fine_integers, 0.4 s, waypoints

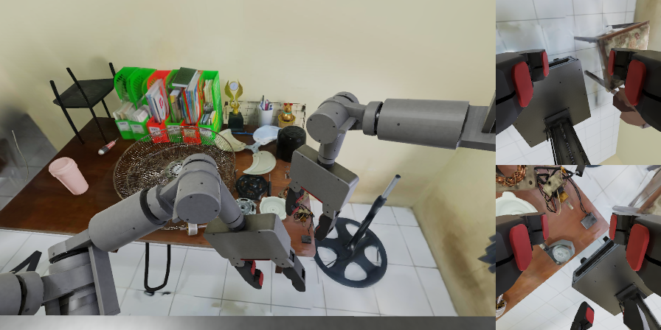R 581 -198 95, 2 0 -100, -75 -66 -1, 106. L 386 -87 89, -9 -39 -92, -23 -89 40, 106. Base. Camera 133 -3 799, 72 1 -70, 0 -100 0
58054,-19782,9492,-28605,12873,-238,10600,38622,-8680,8894,27092,-3400,-640,10600,0,0,0

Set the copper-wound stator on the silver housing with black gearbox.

58105,-19750,9456,-28597,12910,-258,10600,38622,-8666,8945,27072,-3417,-651,10600,1812,-705,105
